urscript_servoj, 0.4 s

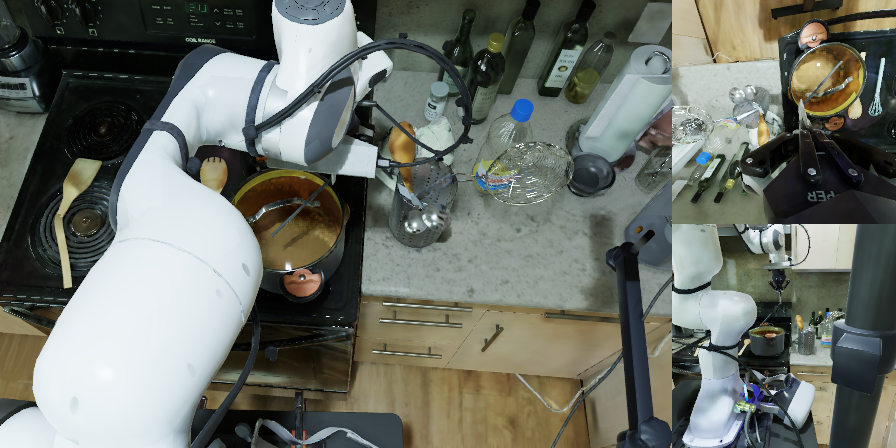R joints -9 -11 -10 -121 -3 119 -9, 508 -177 363, 14 -6 -99, 15 99 -4, 2. Camera 16 -182 1098, 45 0 -89, 0 -100 0
servoj([-0.1486, -0.1947, -0.1684, -2.1190, -0.0575, 2.0821, -0.1655])
rq_move(249)

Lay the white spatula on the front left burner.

servoj([-0.0440, -0.2208, -0.0328, -2.2083, -0.0136, 2.0460, -0.0416])
rq_move(255)
